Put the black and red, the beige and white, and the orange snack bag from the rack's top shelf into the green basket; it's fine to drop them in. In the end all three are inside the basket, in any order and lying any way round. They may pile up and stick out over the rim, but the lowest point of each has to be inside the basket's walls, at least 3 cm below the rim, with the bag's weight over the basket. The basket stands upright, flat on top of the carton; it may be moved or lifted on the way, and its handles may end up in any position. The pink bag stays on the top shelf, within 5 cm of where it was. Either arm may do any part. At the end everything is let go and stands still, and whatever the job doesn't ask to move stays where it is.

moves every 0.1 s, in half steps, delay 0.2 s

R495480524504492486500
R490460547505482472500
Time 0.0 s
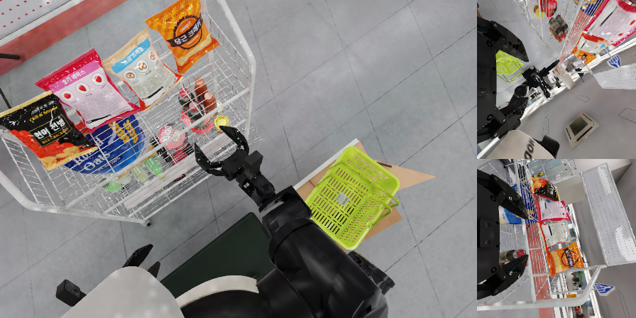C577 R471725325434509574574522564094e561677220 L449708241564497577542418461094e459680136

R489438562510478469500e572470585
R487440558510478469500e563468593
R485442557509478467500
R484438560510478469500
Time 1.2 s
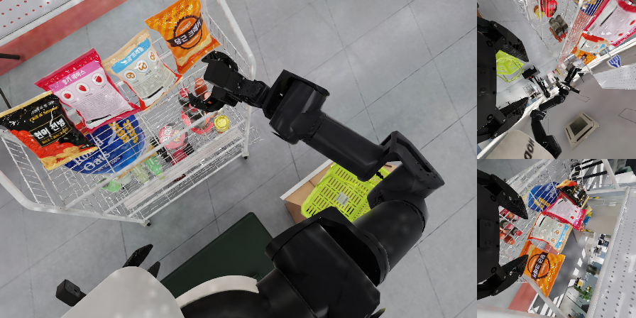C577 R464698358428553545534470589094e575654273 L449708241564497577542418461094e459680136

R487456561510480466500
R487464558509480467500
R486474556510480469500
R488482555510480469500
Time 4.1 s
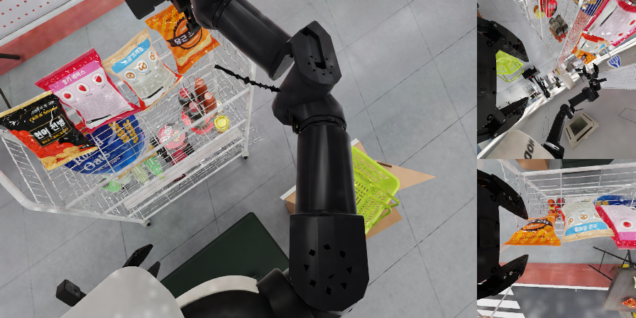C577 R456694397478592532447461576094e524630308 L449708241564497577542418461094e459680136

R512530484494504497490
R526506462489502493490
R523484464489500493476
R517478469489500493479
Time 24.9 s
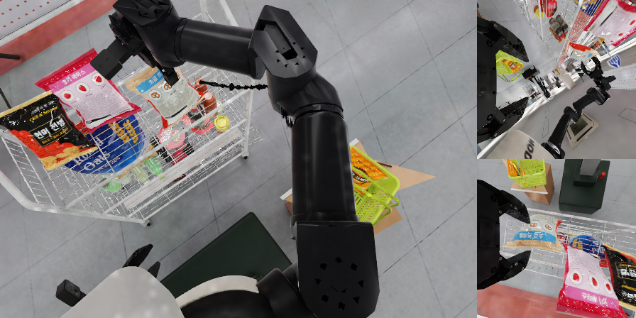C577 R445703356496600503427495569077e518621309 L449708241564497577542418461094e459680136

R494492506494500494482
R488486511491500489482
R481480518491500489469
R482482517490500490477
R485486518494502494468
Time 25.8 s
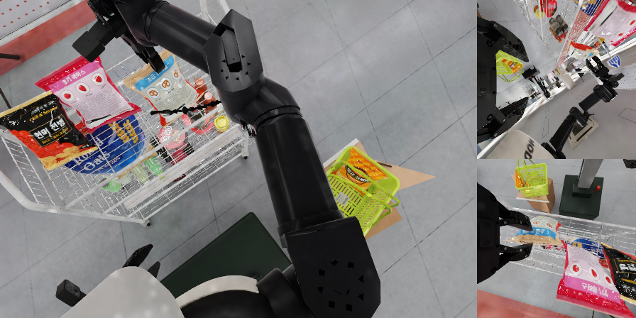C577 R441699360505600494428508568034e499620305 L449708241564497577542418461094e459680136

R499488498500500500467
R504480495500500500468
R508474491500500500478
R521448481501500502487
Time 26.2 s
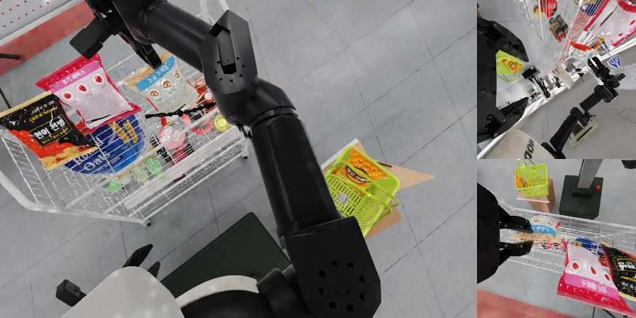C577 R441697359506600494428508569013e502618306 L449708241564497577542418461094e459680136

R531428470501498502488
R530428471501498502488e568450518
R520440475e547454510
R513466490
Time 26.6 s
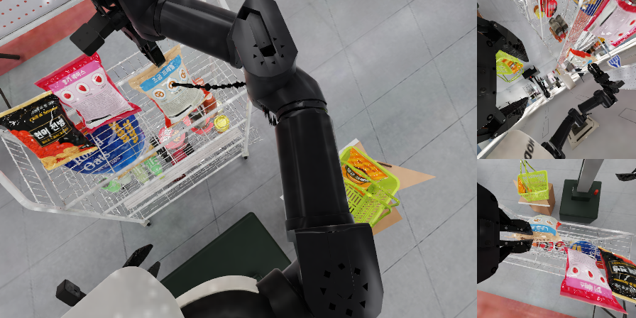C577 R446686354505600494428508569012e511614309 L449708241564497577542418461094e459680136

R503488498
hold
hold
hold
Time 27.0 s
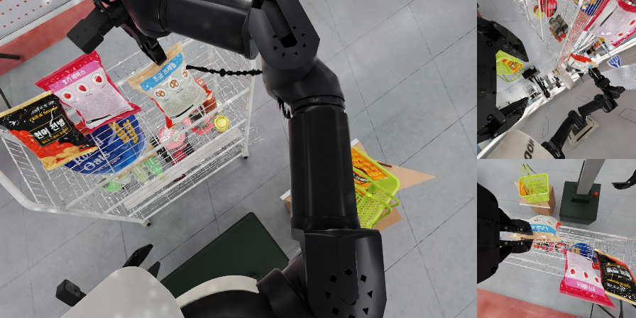C577 R448682353505600495428507569012e519609310 L449708241564497577542418461094e459680136

R525498488502504499490
R553500476503510501490
R566500474504510502490
R564500470504510502490
R561498469504510500490
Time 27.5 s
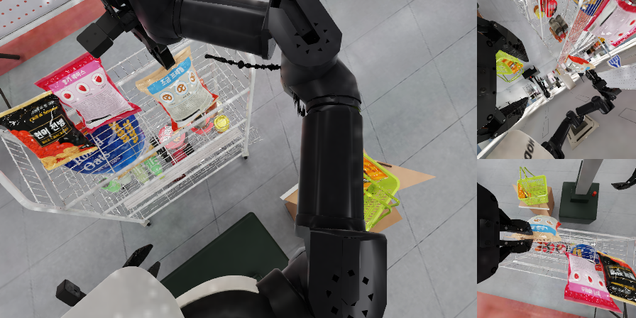C577 R457682349504600495432506573012e527608310 L449708241564497577542418461094e459680136

R564500470504508500490
R562500471504508502490
R564500470504510502490e569490483
R562498471504510502490e565490481
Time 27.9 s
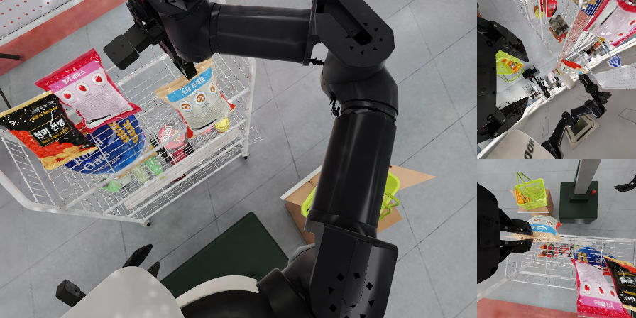C577 R472682342503600498439504579012e544608308 L449708241564497577542418461094e459680136

R564498470503510501490
R562502471504512500490
R561504469505512501490
R560508468504510502490
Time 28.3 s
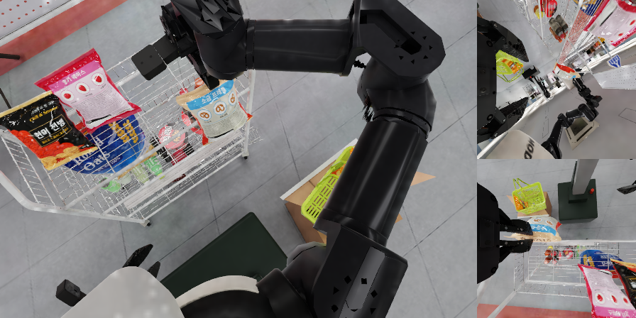C577 R483682337503600500445502583012e556607304 L449708241564497577542418461094e459680136

R561512469503512501490
R560516468503514501490
R557520467503514501490
R556526465503514501490
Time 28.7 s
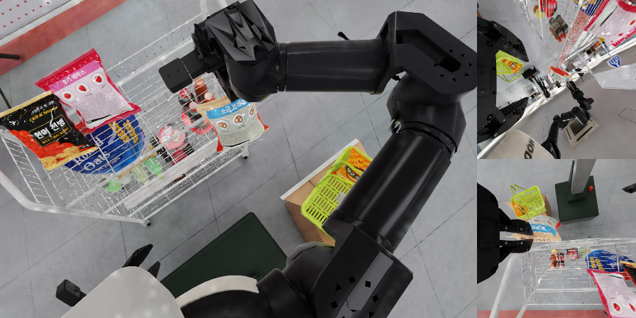C577 R496685331502600502453499588012e568609298 L449708241564497577542418461094e459680136

R555530463502516499490
R554534462502516499490
R551538464502516499490
R550540459500516500490
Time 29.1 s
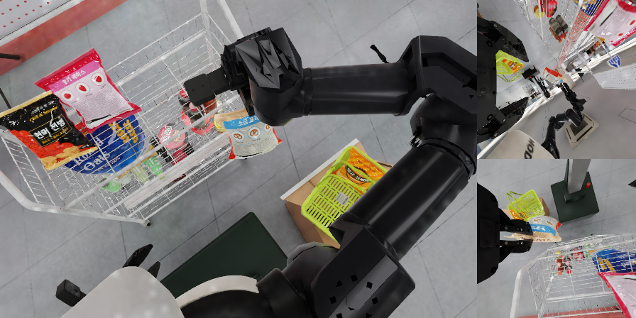C577 R507690324502600504464497593012e577612291 L449708241564497577542418461094e459680136

R549540460500516500490
R549542460500516500490
R550542462499516498490
R550540462499518498490
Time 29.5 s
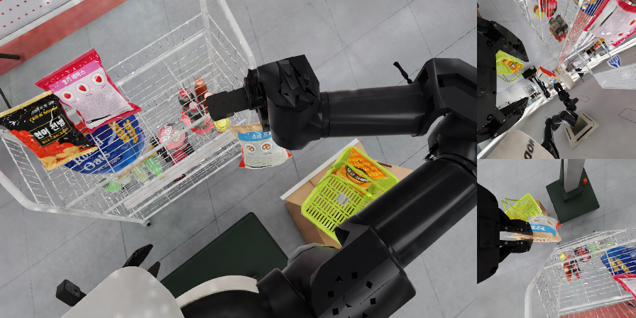C577 R517698317502600505476496597011e584614284 L449708241564497577542418461094e459680136

R548540463502518499490
R547540461502516499490
R547538461500516500490
R546538464500516500490e524498461
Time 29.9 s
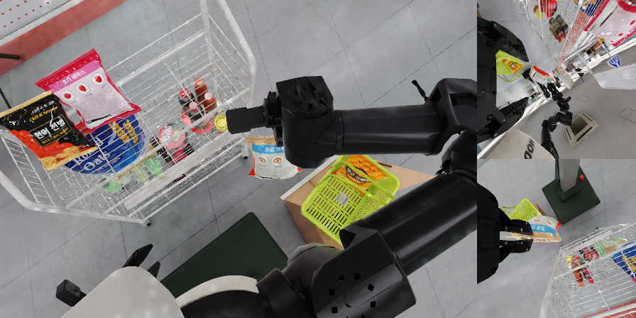C577 R527707309503600506488495599011e589615277 L449708241564497577542418461094e459680136

R546540464500518500490e522496462
R549538465502518499490
R551540464500518500490
R547540461500516500490
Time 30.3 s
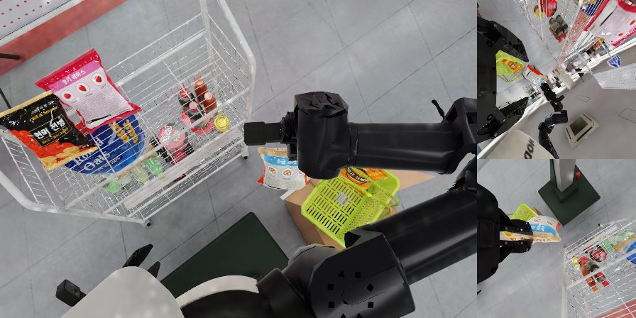C577 R537715302504600506501494600011e594617268 L449708241564497577542418461094e459680136

R548540463500518500490
R548540459500518500490
R550540462500518500490e514490457
R550542462499518498490e511484463
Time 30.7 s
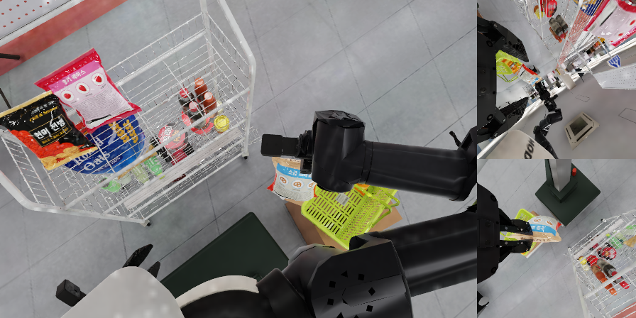C577 R546723295504600507513493599011e599618257 L449708241564497577542418461094e459680136

R555540463501518497490
R551540461500518500490
R555542459499518498490
R557540462501518497490
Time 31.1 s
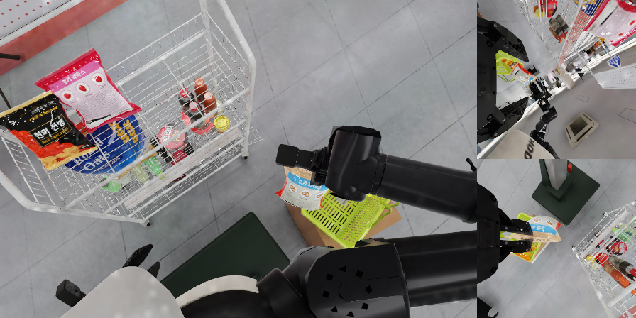C577 R556731288505600507526492596011e601617248 L449708241564497577542418461094e459680136

R554538462499518498490
R558536460499518498490e503482466
R559534461502518499490e503478466
R564530458499516498490
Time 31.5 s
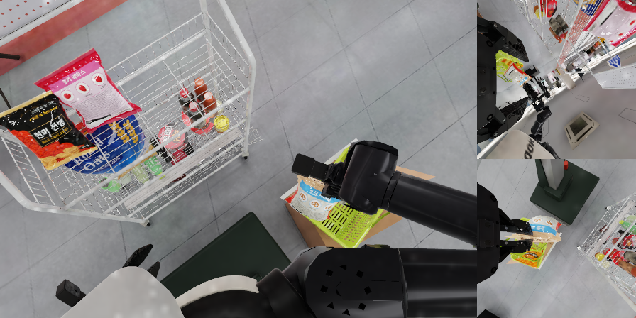C577 R567739280506600507539491592011e602615237 L449708241564497577542418461094e459680136

R565528457499516498490
R566524462501516497490
R566520462501516497490
R542512476501510497490
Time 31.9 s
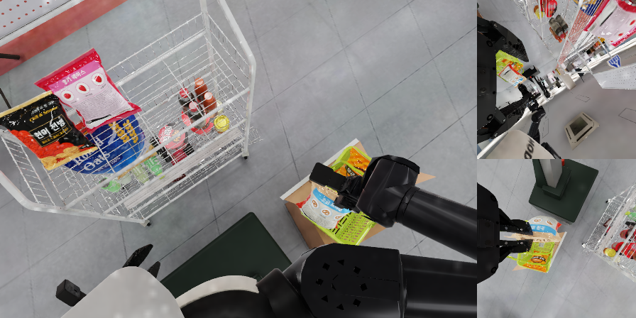C577 R578744273507600507548491587011e602612231 L449708241564497577542418461094e459680136

R536510479499508498490
R536510482500508500490
R541510479501508497490
R531508482499506498490
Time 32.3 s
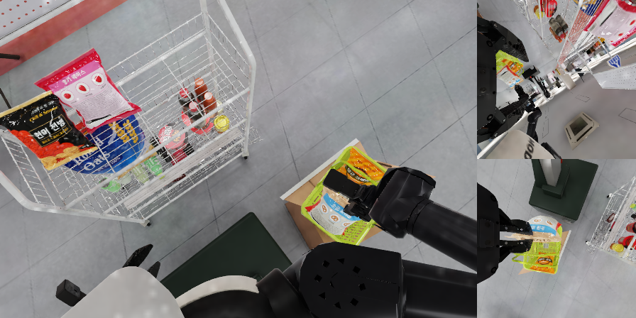C577 R585747269507600507554490583011e602611226 L449708241564497577542418461094e459680136

R525506488500504500490e500490500
R522504490502504499490e500490500
R521504488
R517504490499504498490
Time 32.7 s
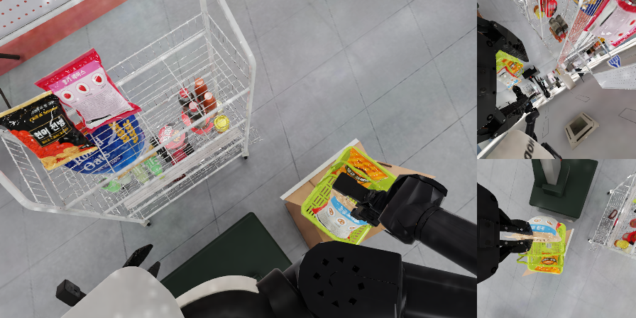C577 R590748267508599507557490581011e602610224 L449708241564497577542418461094e459680136

R517504490
R516504491
R512502493500502500490
R511500496
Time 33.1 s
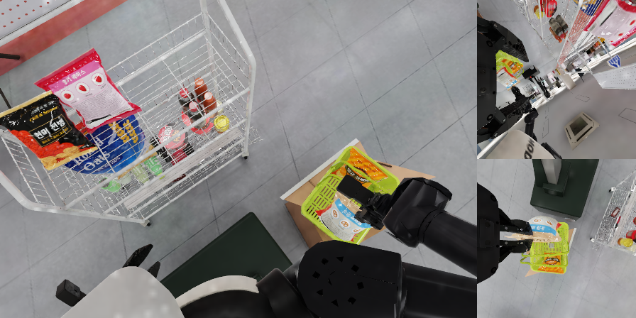C577 R592749265508599507559490580011e602609224 L449708241564497577542418461094e459680136

R507500496
R503500498
R503500498
R503500498
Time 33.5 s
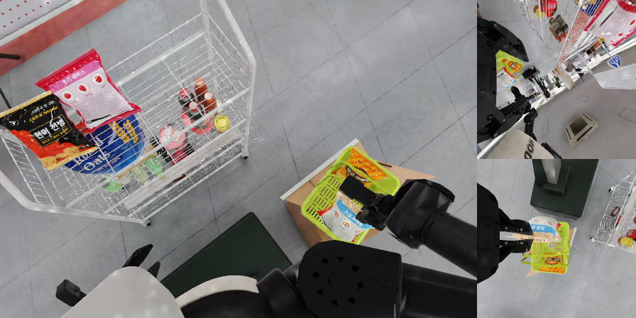C577 R593749264508599507560490580011e602610223 L449708241564497577542418461094e459680136

R503500498
R504500500
R504500500
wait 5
R501528502504500495490
R502558503509500492490
R495572503512500493490
R493574504512498493490
R492574502510498494490
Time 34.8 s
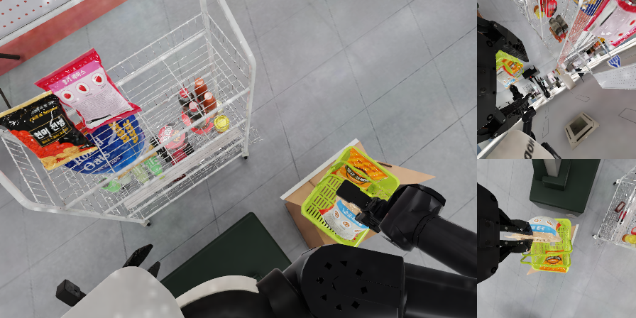C577 R595758265514598513559481579011e601617224 L449708241564497577542418461094e459680136

R494574506509500492490
R495572507507500496490e485570511
R496572509
R503572512498500501490
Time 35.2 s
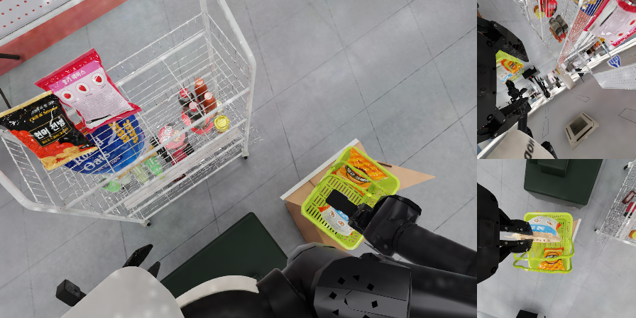C577 R595773265519596519557474578011e599631224 L449708241564497577542418461094e459680136

R505572516495500503490
R503570521496500505490e471568503
R507570519494500506490e466570497
R502570515495502507514
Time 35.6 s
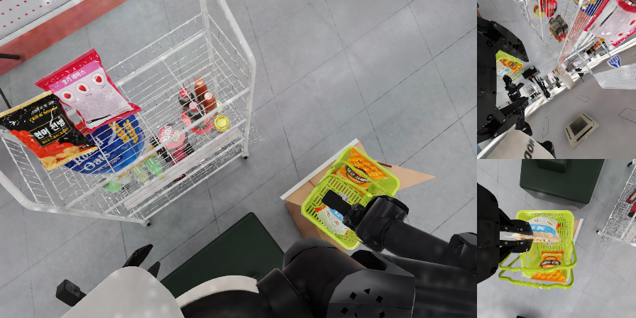C577 R597787267517597516556477579011e595643228 L449708241564497577542418461094e459680136

R505566520496500505500
R503542512497500502520
R498518508499502503514e478530483
R488476495501502502519e497496455
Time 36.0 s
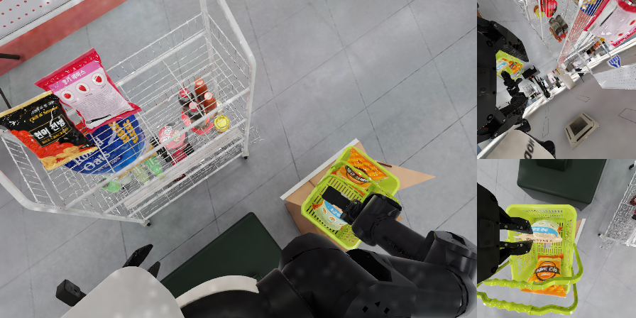C577 R598799269514598512557482580024e590653227 L449708241564497577542418461094e459680136

R482442489503502501514
R480408486498500504515
R482390478491500508510e538414462
R489398488489498509512e532422475
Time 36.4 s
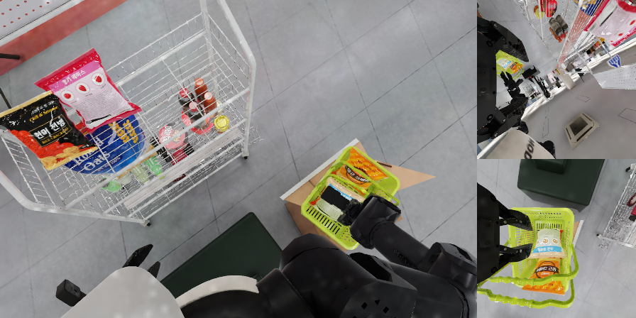C577 R595790266512599511558484580042e591648222 L449708241564497577542418461094e459680136

R496416493491500508509
R498424497489500509511
R498426497489500509508
R501456502495500503505
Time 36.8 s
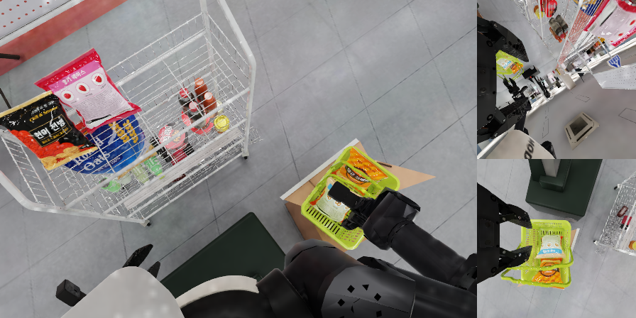C577 R592771264505600502559495581054e597635218 L449708241564497577542418461094e459680136

R501486502
hold
hold
hold
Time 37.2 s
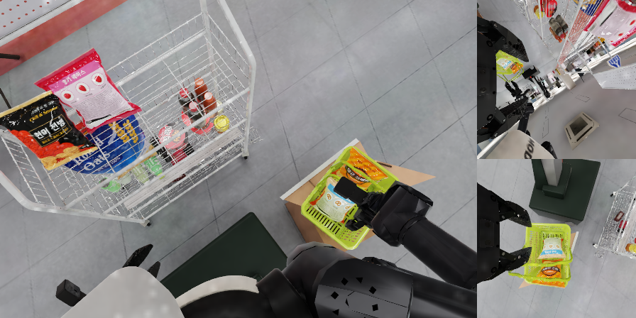C577 R593766264503600500559498581059e599628219 L449708241564497577542418461094e459680136

R477468532503494501508
R456436563505488501508
R441422582508484502514
R444422579508486502511
R446422578508486502515
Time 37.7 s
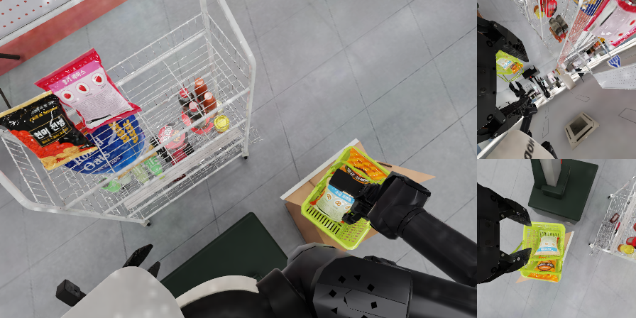C577 R586756273503600503554496584067e600625222 L449708241564497577542418461094e459680136

R446422578508484502511e510468545
R440422576508484502514e509470551
R442422575507484500510
R431426568508482502510
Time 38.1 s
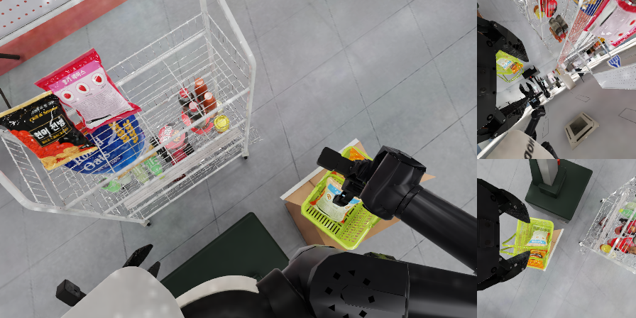C577 R574740289501600508545492589082e602621230 L449708241564497577542418461094e459680136

R424428565510480501507
R413432553511480503505
R405434551513478502500
R413448537511480503500e494500557
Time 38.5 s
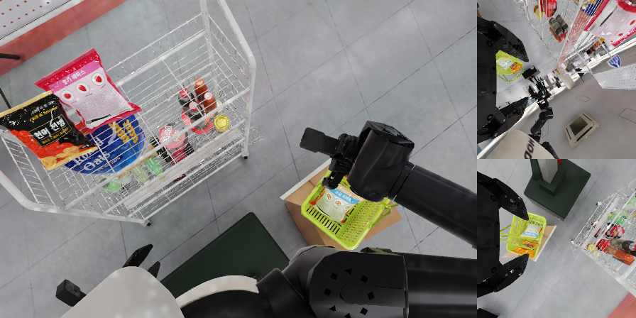C577 R558724302499599515531486594092e602619240 L449708241564497577542418461094e459680136

R425458530509482504500e493496552
R441464525507486500500
R438464524507486500500
R433462527508484502500
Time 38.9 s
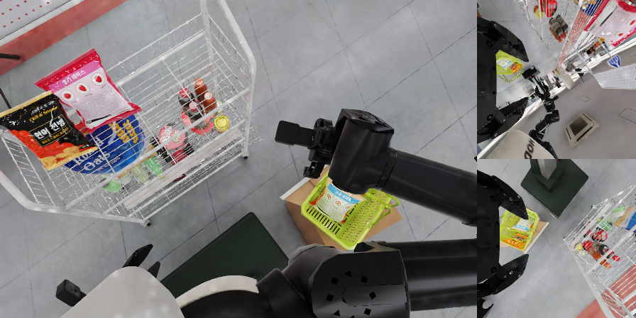C577 R545717306496598519522482596093e601619249 L449708241564497577542418461094e459680136

R436462525509484504500
R436462525508486502500
R435462524508486502500e477490564
R433462527509484504500e474484563
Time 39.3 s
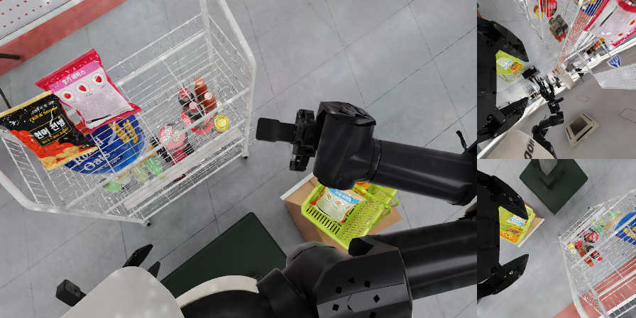C577 R533710311494597523512478597093e597621260 L449708241564497577542418461094e459680136

R440462528508486502500
R441462525507486500500
R437462527508486502500
R437462527508486502500
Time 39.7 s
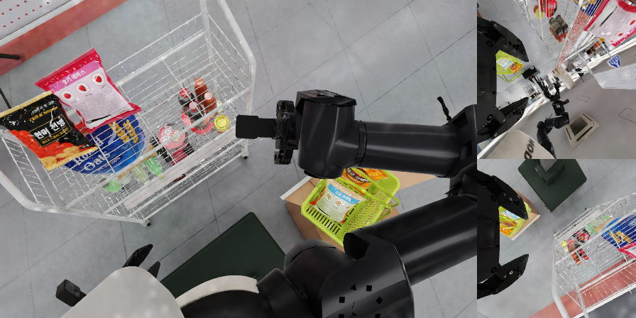C577 R520703315489596527502473596093e592619272 L449708241564497577542418461094e459680136

R439462526508486502500e461466557
R440462528510486501500e459462554
R441466525507486500500
R439466522507486500500
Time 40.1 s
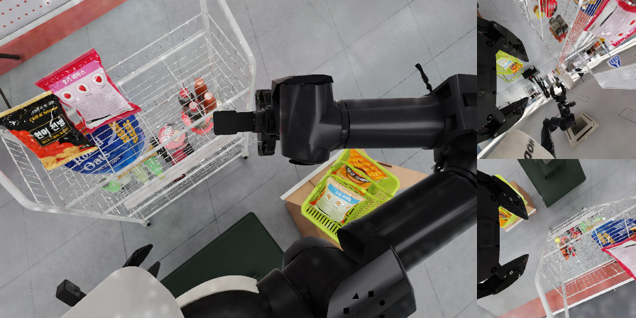C577 R507695320485594531492468594093e585614283 L449708241564497577542418461094e459680136

R439464522508486502500
R435466524508486502500
R431472521508486502500
R430474520508486502500
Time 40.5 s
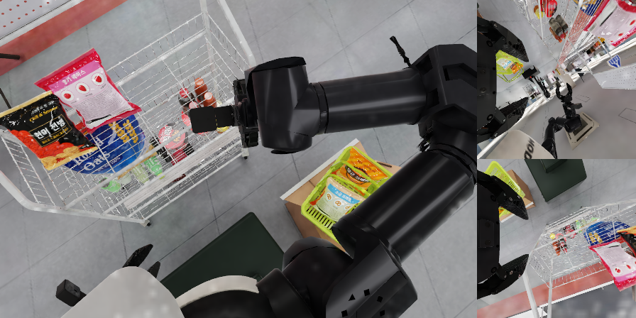C577 R495689323482592534483463591093e576608292 L449708241564497577542418461094e459680136

R430482515505486501500
R427488514505486501500
R428492512507486500500
R429498509508486502500
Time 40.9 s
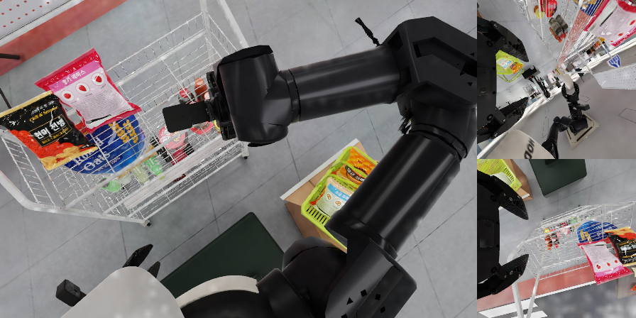C577 R480686326477591536474459587093e565603299 L449708241564497577542418461094e459680136

R428506503507484500500
R432508502507486500500
R432510502505486501500
R429512502505486501500
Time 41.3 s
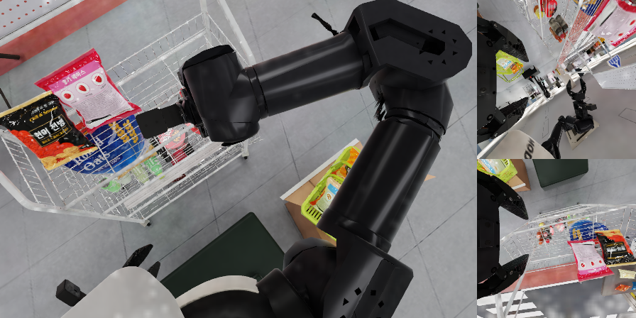C577 R463686328471588539464453581093e552601305 L449708241564497577542418461094e459680136

R431514501507486500500e437486516
R431514501507486500500e437486511
R433510504506488499500
R431508505507488500500
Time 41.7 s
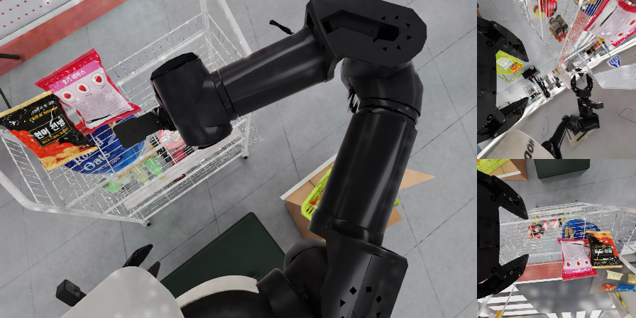C577 R451688328467586539457450575093e541599308 L449708241564497577542418461094e459680136

R432512502505486501500
R431514501504486500500
R432514502506488499500
R432512502507486500500
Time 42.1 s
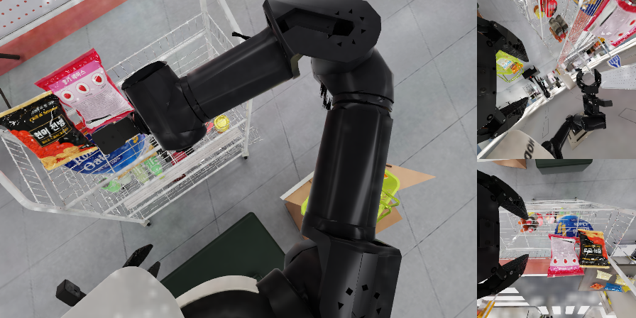C577 R436690328463584540451446568093e529599309 L449708241564497577542418461094e459680136

R432514502505486501500
R434514501505488501500
R432514502507488500500
R432514502506486499500
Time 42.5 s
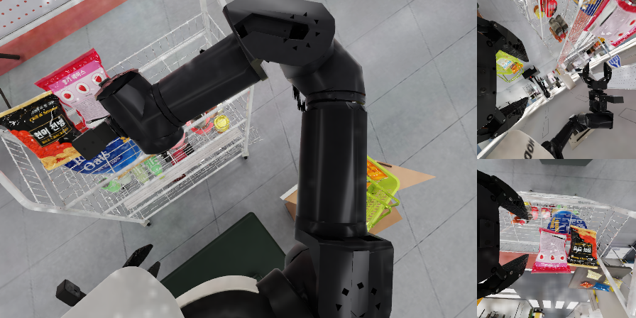C577 R421692329458581540445442560093e518599309 L449708241564497577542418461094e459680136

R432514502506486499500
R433512504507486500500e454518492
R432512502507486500500e456522491
R432514502505488501500
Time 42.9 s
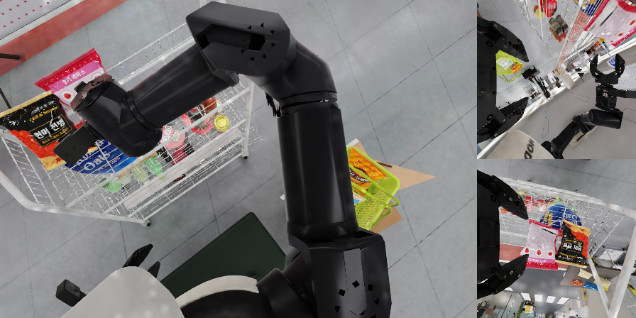C577 R406694329453579539439439551093e507601307 L449708241564497577542418461094e459680136

R430512503505488501500
R432516507507488500500
R432514507507486500500
R436520514507486500500
